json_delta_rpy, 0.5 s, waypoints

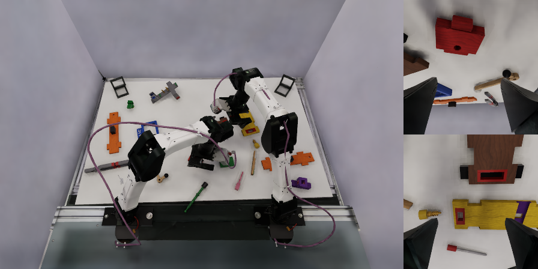R 407 -157 118, -8 25 -96, 95 32 0, 93. L 237 41 76, 4 17 -98, -98 18 -1, 89. Camera -184 -1 961, 51 1 -86, 0 -100 -1

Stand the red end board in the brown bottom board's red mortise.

{"right": {"position": {"x": 1.5, "y": -0.5, "z": 0.1}, "rotation": {"roll": -0.1, "pitch": -0.2, "yaw": -0.3}, "grip": 1.00}, "left": {"position": {"x": 9.3, "y": -19.7, "z": 2.8}, "rotation": {"roll": 4.5, "pitch": -0.6, "yaw": -14.8}}}
